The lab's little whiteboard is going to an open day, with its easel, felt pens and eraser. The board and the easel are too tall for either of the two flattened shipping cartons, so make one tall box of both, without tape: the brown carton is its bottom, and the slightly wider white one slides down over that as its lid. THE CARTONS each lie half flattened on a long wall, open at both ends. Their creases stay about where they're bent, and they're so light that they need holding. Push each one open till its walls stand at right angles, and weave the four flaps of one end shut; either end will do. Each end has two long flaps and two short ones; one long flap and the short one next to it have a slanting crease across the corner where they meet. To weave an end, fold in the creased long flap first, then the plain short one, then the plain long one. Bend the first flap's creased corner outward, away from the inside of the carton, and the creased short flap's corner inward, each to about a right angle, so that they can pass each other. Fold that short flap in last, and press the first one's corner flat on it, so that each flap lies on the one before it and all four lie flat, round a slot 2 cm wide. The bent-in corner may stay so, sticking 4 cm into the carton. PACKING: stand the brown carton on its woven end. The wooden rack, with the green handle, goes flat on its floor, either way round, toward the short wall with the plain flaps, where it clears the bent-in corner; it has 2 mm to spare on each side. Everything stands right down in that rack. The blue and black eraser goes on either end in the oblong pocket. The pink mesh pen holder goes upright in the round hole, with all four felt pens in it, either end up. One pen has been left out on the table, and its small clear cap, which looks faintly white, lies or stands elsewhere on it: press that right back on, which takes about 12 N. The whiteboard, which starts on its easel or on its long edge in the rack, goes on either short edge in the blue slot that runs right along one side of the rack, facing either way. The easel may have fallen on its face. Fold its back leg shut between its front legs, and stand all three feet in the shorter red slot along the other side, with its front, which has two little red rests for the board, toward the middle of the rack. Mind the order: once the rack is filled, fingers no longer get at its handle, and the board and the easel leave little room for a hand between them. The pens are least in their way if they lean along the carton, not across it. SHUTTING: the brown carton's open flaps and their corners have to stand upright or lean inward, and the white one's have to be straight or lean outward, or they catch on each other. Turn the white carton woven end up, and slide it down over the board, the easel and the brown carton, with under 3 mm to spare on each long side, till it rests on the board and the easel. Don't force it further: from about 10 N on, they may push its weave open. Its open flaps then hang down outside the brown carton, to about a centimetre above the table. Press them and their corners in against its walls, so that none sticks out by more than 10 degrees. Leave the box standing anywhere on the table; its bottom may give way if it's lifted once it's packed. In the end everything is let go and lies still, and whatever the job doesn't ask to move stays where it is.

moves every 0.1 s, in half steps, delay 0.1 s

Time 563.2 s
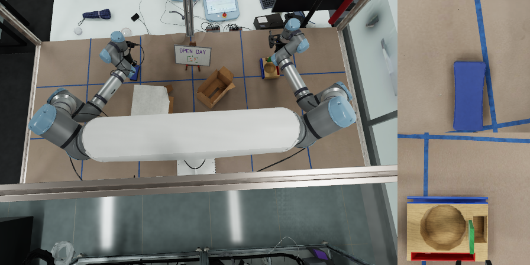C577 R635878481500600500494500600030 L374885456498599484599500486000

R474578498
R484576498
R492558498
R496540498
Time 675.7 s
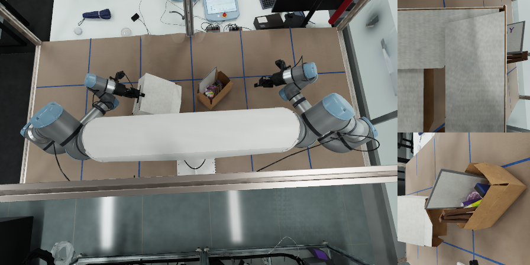C577 R581822396423564502564577498000 L413836387577563490561423485063

L562370506518526542490
L548392502514522534490
L552390504514522536490
L542406502512518530490
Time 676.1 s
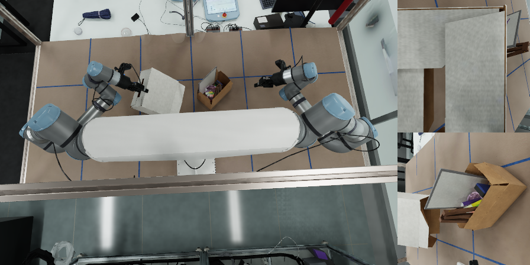C577 R581822396423564502564577498000 L420822388565575488571435474063

L548400506514520532490
L538414502512518528490
L546402506514520532490
L536416502512518528490
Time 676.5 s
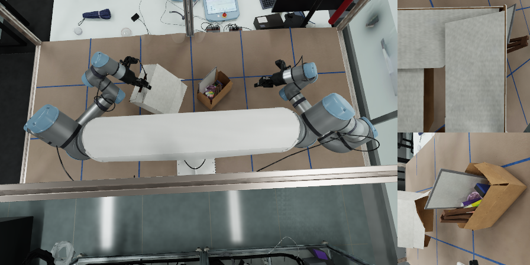C577 R581822396423564502564577498000 L425811389554583488576446465063

L546398504516520534490
L536418502512516528490
L546398504516520536490
L556380508518524542490
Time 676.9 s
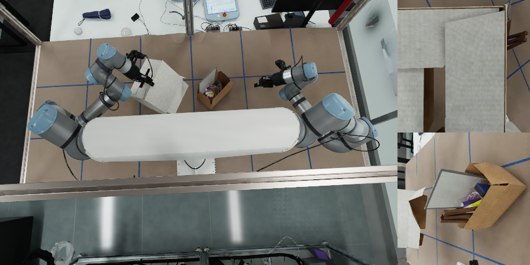C577 R581822396423564502564577498000 L430800390542590490580458457063

L568358512520528548490
L600362516520528546490
L628374518518526544490
L660410522512520532490
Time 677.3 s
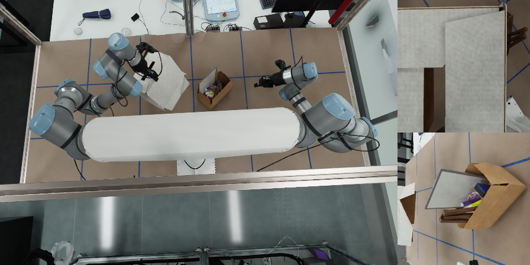C577 R581822396423564502564577498000 L440785393523597494581477445063

L684442528508514522490
L702466532506510514490
L712484534504506510490
L718492538504506508490
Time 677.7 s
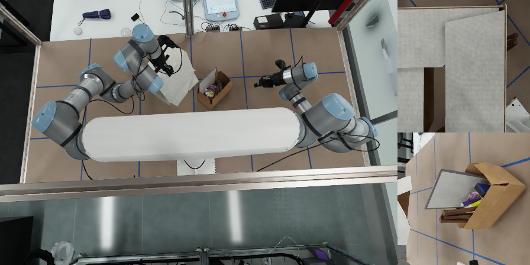C577 R581822396423564502564577498000 L462778396514599497579487440063

L720496538504506510490
L722498538506508512490
L722500538506510514490
L722500538508512518490
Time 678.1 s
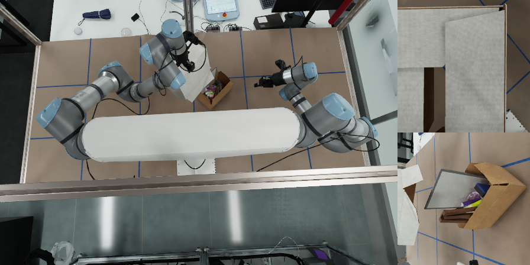C577 R581822396423564502564577498000 L487778402509600499578492438063

L722500538510514522490
L720500538512514526490
L720500538512516528490
L668500528510514522490
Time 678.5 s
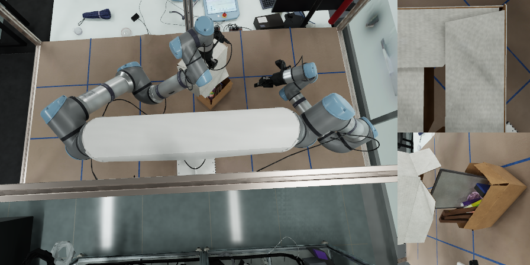C577 R581822396423564502564577498000 L514778407500600503575502434063

L616498516506510516490
L566498506504506508490
L534498502
L518500500
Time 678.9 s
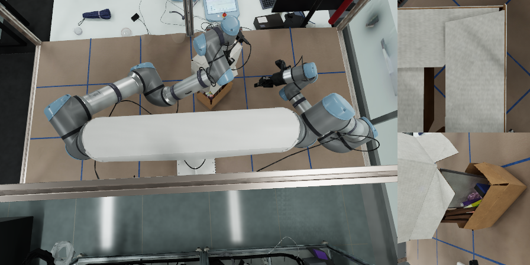C577 R581822396423564502564577498000 L527778409494600505572508431063

L510500498
L506500498
hold
hold
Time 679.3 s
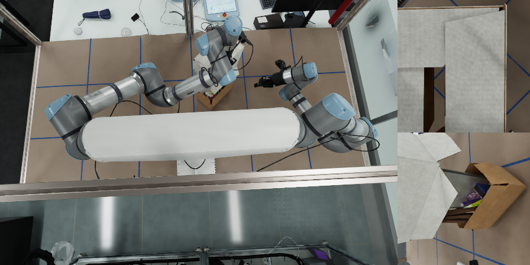C577 R581822396423564502564577498000 L528778409494600506571509431063

hold
hold
hold
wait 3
L496502502
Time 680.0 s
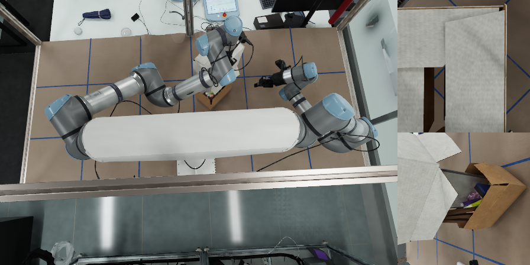C577 R581822396423564502564577498000 L528778409494600506571508431063

hold
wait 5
L504508496496502498490
L506516494494502496490
L508538492494502498490
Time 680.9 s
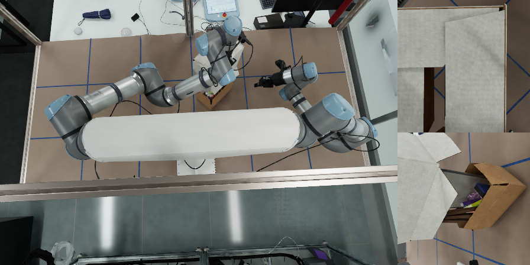C577 R581822396423564502564577498000 L528778409494600505571508430063

L508556492498502500490
L510578490
L512594486504500504490
L514604486504500506490
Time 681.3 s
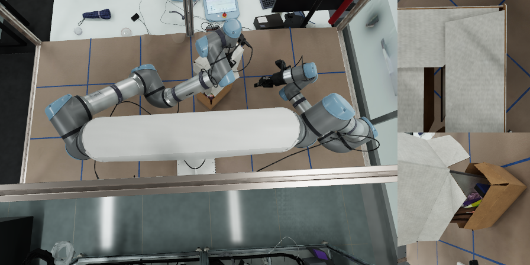C577 R581822396423564502564577498000 L529785408494600504571507430063

L514608484506500506490
L514606484506500506490
L514602486504500504490
L510576488
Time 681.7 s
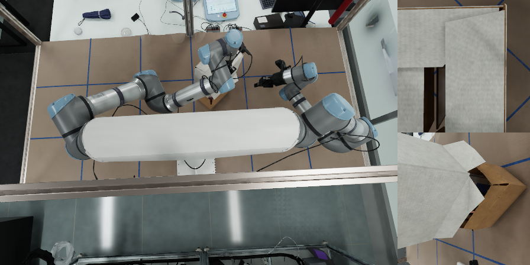C577 R581822396423564502564577498000 L530798406491599506571511430063

L508550492
L506530494
L504516496
L502508496
